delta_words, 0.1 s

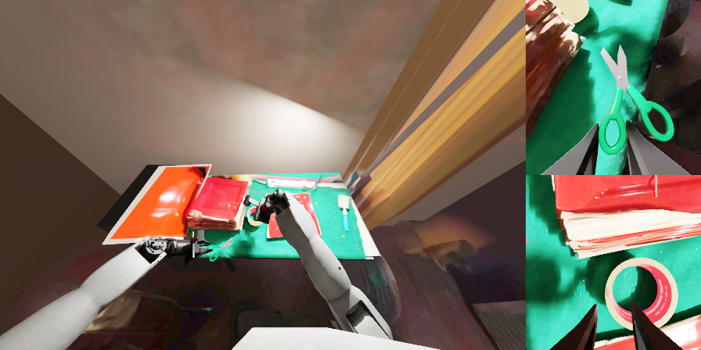R -35 652 348, -48 86 14, 27 0 96, 33. L -238 684 215, 67 71 24, 32 1 -95, 26. Base. Camera 742, 0 72 69, 100 1 0

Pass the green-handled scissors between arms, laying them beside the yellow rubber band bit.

R right 0 tipaway 0 open 1 L right 1 down 1 near 2 tipaway 0 close 26 B500500500
